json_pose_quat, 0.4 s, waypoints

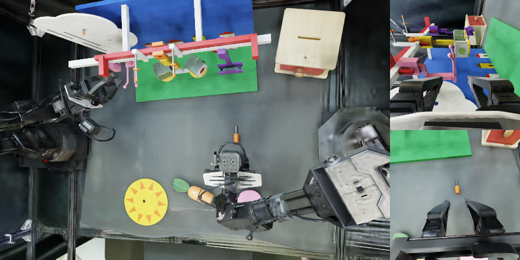R -29 -132 59, 68 1 -73, 1 -100 -1, 34. L 178 182 182, 39 -92 -1, -2 0 -100, 40. Camera 1 -209 875, 5 23 -97, 1 -97 -23
{"right": {"position": [-0.029, -0.132, 0.059], "rotation": [0.005, -0.930, -0.004, -0.367], "gripper": 0.034}, "left": {"position": [0.178, 0.182, 0.182], "rotation": [0.133, -0.147, 0.694, -0.692], "gripper": 0.040}}

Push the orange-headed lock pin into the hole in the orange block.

{"right": {"position": [0.002, -0.136, 0.024], "rotation": [0.003, -0.930, -0.015, -0.368]}, "left": {"rotation": [0.134, -0.147, 0.694, -0.693]}}
